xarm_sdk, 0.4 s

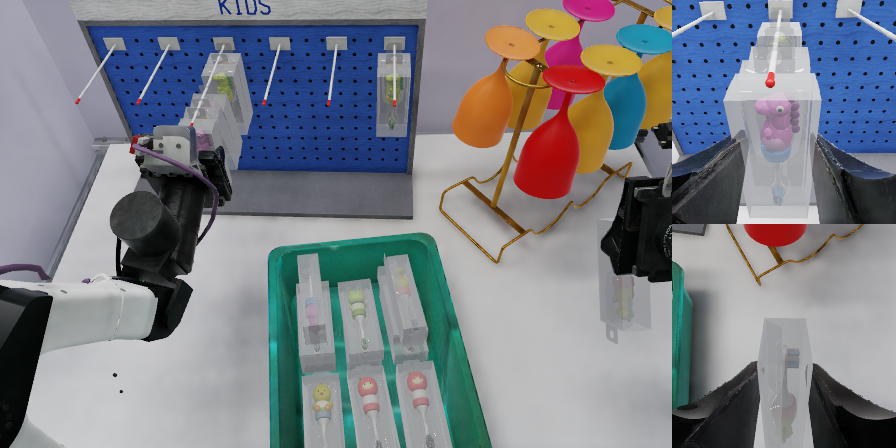R 257 -298 274, 84 7 -53, 8 -100 -1, 30. L 446 221 248, 97 -4 24, -4 -100 -1, 47. Camera -122 -4 751, 65 5 -76, 2 -100 -4
right.set_servo_cartesian([256.5, -298.4, 273.9, -179.4, -57.7, 4.1])
right.set_gripper_position(280)
left.set_servo_cartesian([445.8, 220.9, 247.7, -2.7, -76.3, -179.8])
left.set_gripper_position(444)

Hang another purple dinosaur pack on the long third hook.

right.set_servo_cartesian([256.5, -298.4, 273.9, -179.5, -57.7, 4.2])
right.set_gripper_position(150)
left.set_servo_cartesian([451.6, 220.9, 247.2, -0.5, -76.2, -182.0])
left.set_gripper_position(332)
